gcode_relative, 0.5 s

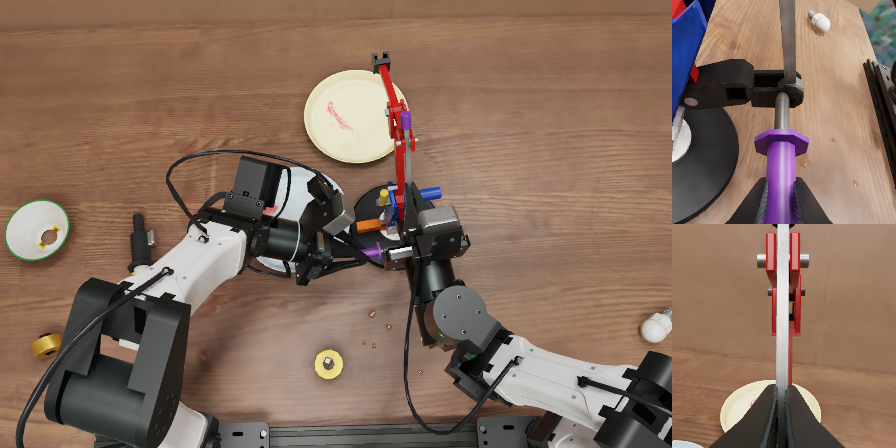R 310 -52 230, 99 16 5, 16 -99 3, 5. L 259 12 121, -10 -91 -40, -90 -9 42, 12. Camera 36 40 917, 32 1 -95, -2 -100 -1

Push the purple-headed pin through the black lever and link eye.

T1 G91 G1 X-0.3 Y-0.6 Z0.1 A0.4 B0.1 C-0.3 S0.0
T2 G91 G1 X-1.0 Y-0.2 Z-0.4 A0.0 B0.4 C0.4 S0.0
